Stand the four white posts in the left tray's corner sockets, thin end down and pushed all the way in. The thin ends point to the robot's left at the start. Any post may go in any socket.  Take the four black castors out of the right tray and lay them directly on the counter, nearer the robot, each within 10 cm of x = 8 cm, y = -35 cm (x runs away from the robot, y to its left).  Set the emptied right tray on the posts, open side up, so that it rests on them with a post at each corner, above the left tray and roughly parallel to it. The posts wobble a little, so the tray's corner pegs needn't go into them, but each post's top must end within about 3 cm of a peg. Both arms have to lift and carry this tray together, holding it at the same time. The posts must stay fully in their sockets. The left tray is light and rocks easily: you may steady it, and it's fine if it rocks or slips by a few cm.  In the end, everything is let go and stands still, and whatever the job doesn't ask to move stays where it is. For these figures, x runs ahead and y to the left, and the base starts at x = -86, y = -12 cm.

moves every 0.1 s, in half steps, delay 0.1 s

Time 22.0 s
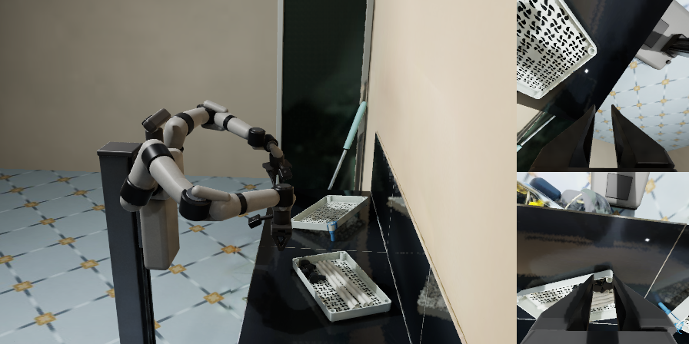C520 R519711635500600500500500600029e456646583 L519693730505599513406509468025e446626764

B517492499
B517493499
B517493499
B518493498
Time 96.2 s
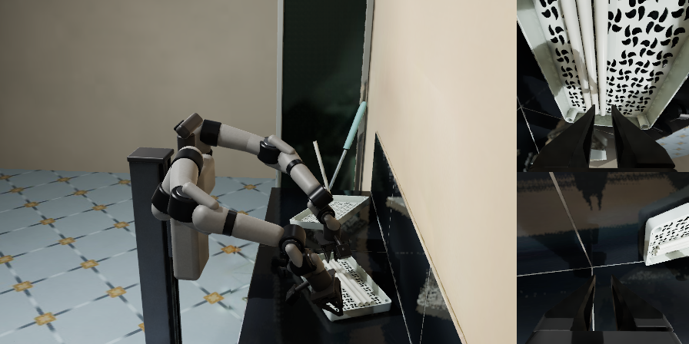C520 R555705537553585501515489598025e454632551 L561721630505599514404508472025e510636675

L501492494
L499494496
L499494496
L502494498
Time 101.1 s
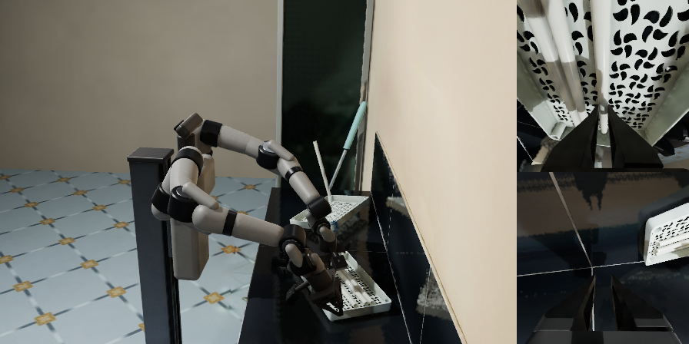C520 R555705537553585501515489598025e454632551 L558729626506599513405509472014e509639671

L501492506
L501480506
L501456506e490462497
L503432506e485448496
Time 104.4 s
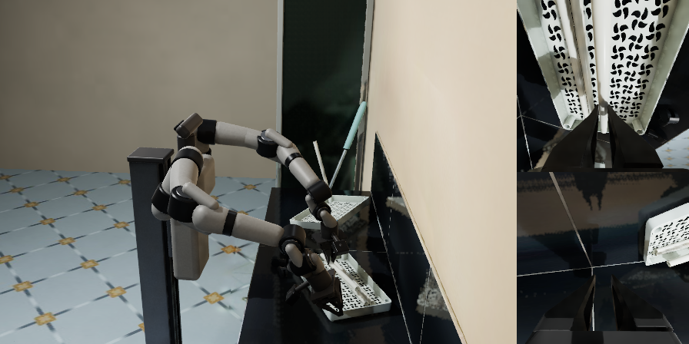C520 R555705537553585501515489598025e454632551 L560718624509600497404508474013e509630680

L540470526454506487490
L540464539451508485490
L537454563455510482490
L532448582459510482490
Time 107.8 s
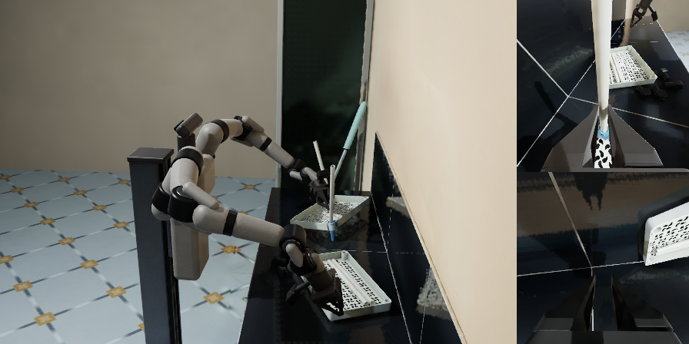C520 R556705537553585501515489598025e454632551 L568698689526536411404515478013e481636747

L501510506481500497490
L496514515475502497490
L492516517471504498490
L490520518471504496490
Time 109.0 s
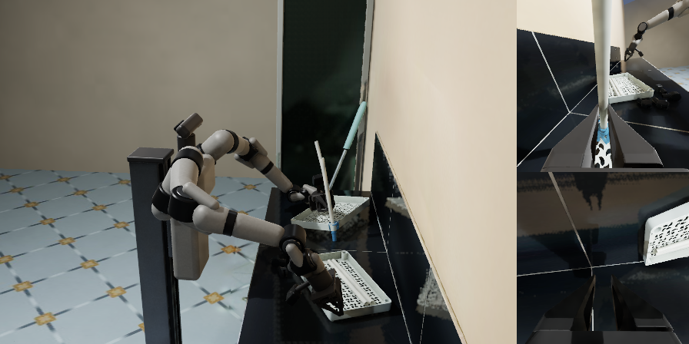C520 R556705537553585501515489598025e454632551 L568701695523493403404517476013e486658746

L496512501
L496512501
L496512501
L496512501
L496512501
L496512501
L496510501
L496510501
L496510501501498504524
L496510501501498504524
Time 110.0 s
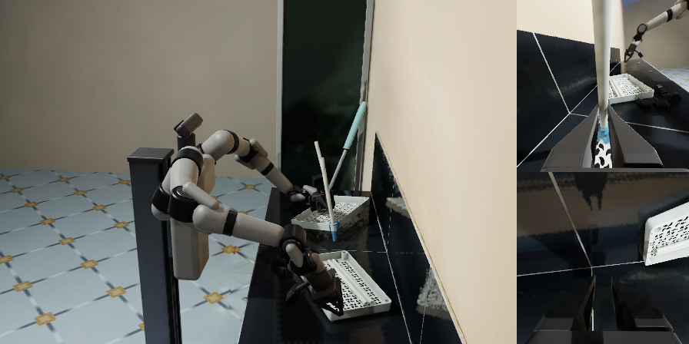C520 R556705537553585501515489598025e454632551 L568701695522493403404517477015e487659746

L496510503501500504519
hold
hold
hold
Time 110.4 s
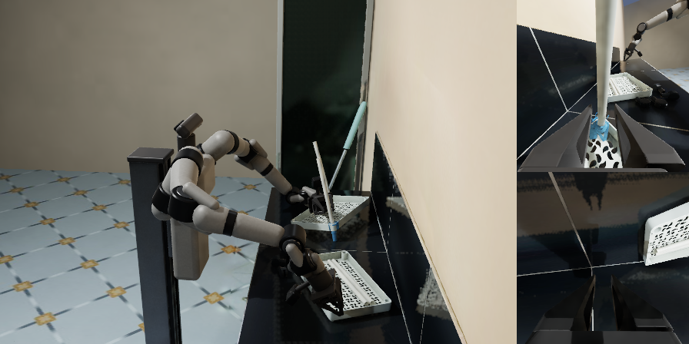C520 R556705537553585501515489598025e454632551 L567703695522493403404516477035e486659746

hold
hold
hold
L495500521
L490502542
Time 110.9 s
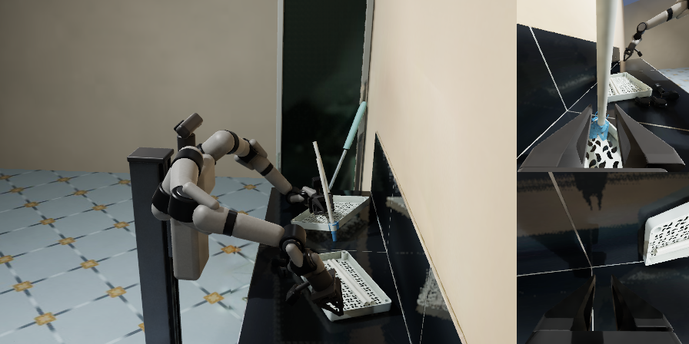C520 R556705537553585501515489598025e454632551 L566703696522493403404515477035e486659746

L472508530508500503500
L452512505517504504500
L433512467523508505500
L432502449529508502500
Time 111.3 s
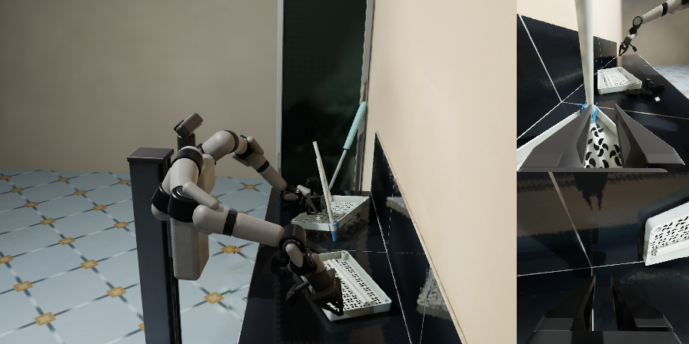C520 R556705537553585501515489598025e454632551 L558707699519502402403512481035e483655748

L434498435533510503500
L441500428537510505500
L457498413539510505500
L470498403539508505500
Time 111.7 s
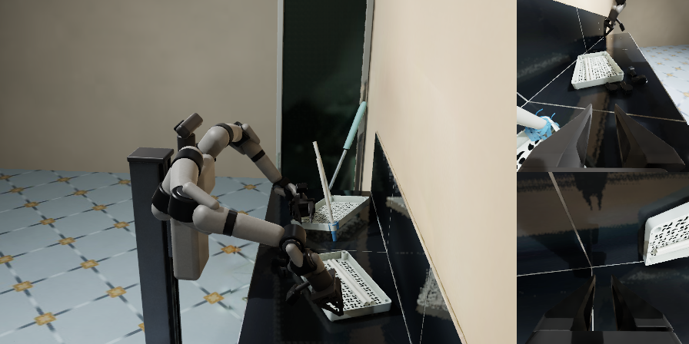C520 R556705537553585501515489598025e454632551 L543711684510528404401509492035e478642749

L490494400536506501490e499464492
L499494397535506501490e514480488
L516494399533502503495
L524496402533502503500
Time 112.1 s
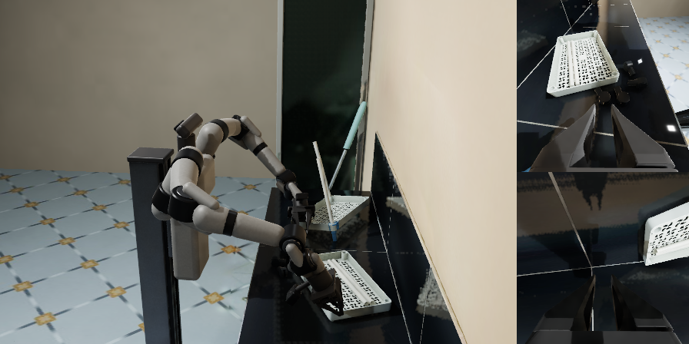C520 R556705537553585501515489598025e454632551 L541714665504553416400505498025e480635746

L536492400530500500500
L546488398530498500500
L553490404534496499500
L558492411536492499500
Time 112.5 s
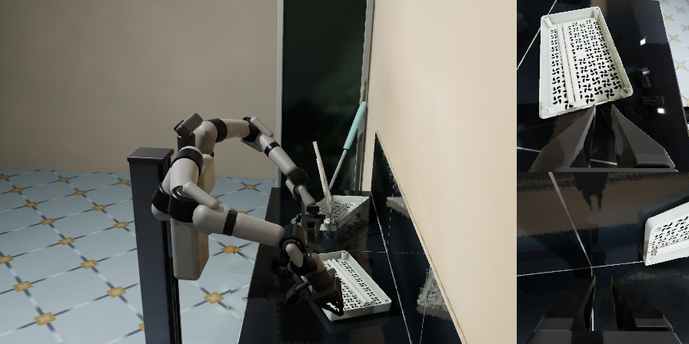C520 R556705537553585501515489598025e454632551 L548715648502573432400501498025e492635736

L555490421538488499500
L552492428540488498500
L544492443544486498500e555500389
L536492452546484499500e544500381
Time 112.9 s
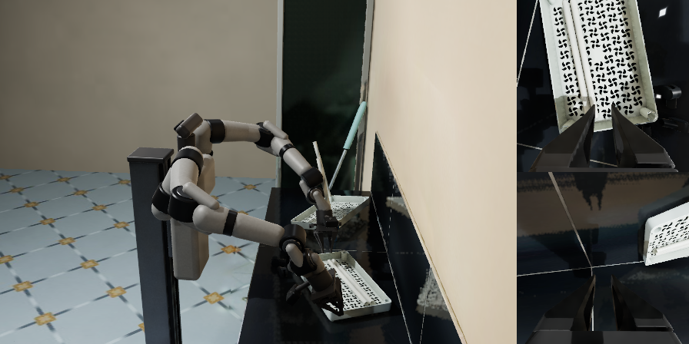C520 R556705537553585501515489598025e454632551 L559716636506590457401501488025e506635716

L521494465549484501500
L514492472549484501500
L506486473543488502500
L503488475537492503500
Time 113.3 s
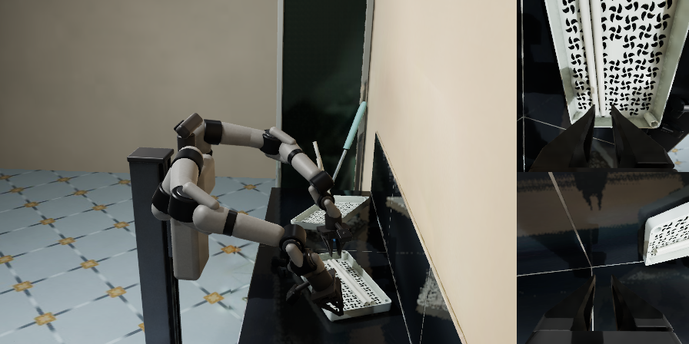C520 R556705537553585501515489598025e454632551 L564716632507599491403505475025e511634692

L500494484531494502500
L498500488527494502500
L501516494516498500500
L501530496506502497500
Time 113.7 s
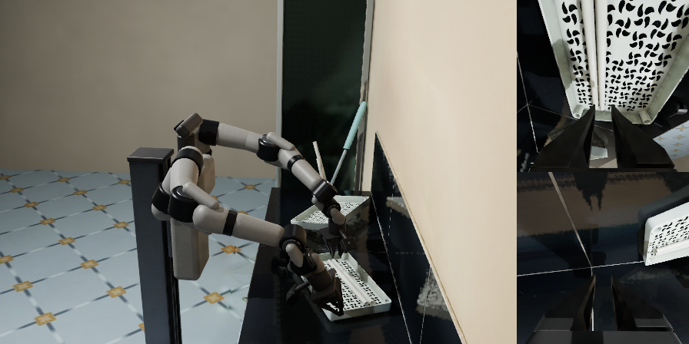C520 R556705537553585501515489598025e454632551 L565716629504599511405507470025e509634674

L502524502
L505510503
L508498503
L510496503
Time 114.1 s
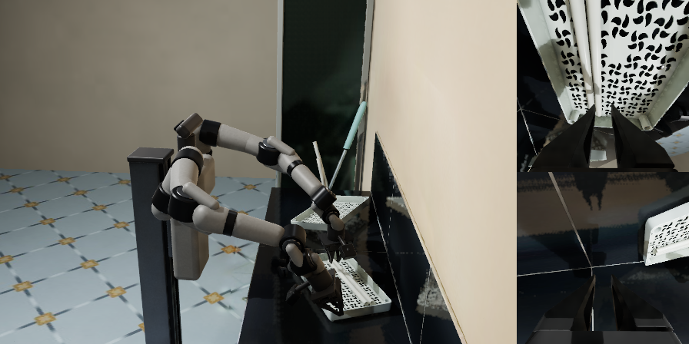C520 R556705537553585501515489598025e454632551 L564720629503599513405507470025e509636672

L508496503e495492495
L506496501
L506494499
L503494493
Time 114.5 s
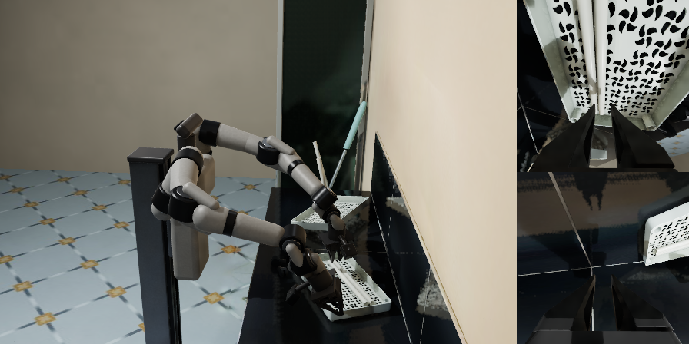C520 R556705537553585501515489598025e454632551 L565720631504599514405508470025e509636672

L503494493
L503494493
L503494493
L503496493
L503496493
L503496495
L503496495
L503496495
L503496495
L503496495
L503496495
L503496495
L503496495
L503496495
L502496498
hold
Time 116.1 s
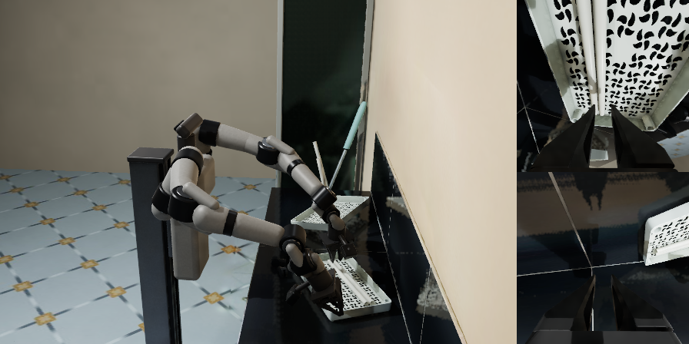C520 R556705537553585501515489598025e454632551 L565720630505599513405509471025e509636672

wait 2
L502518500
L504540499
L500548500
L496544501
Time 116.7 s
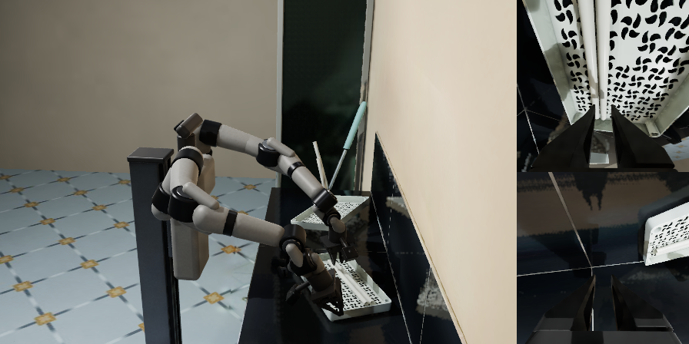C520 R556705537553585501515489598025e454632551 L566723629506599513405510471025e509638671

L498530500
L498524502
L498514502
L496510501
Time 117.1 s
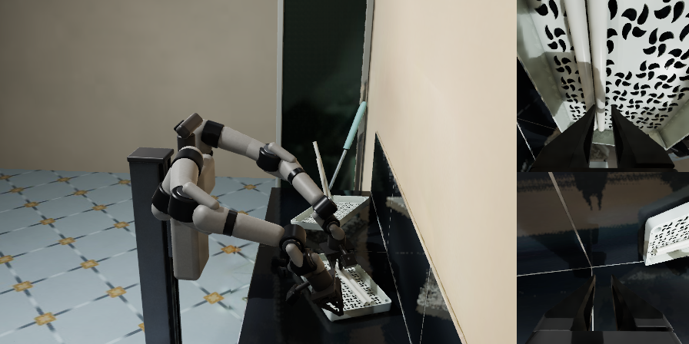C520 R556705537553585501515489598025e454632551 L566728629506599513405509471025e510641670

L486510498
L475510495e500498500
L469508496e498496500
L482500501
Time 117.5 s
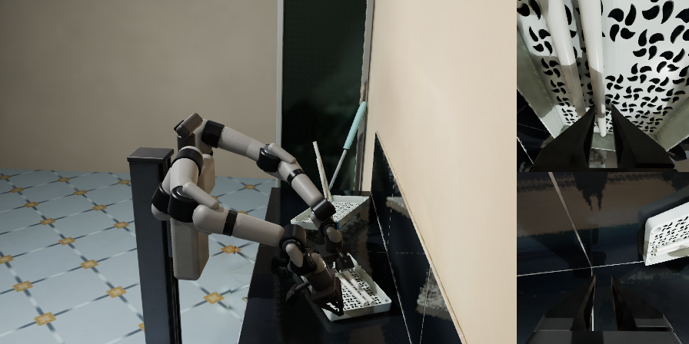C520 R556705537553585501515489598025e454632551 L562730628505599512405509471025e510642671

L490484499
L495470505
L507474509502498500510
L511490507500498502510
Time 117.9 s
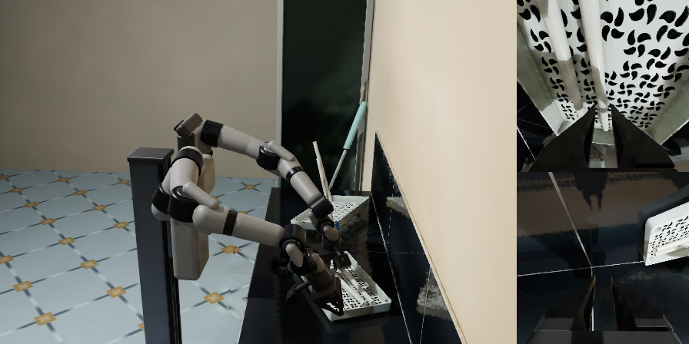C520 R556705537553585501515489598025e454632551 L561728628507599513405510472027e510640671

L507510507501498504505
L501520504
L494520499
L494520501
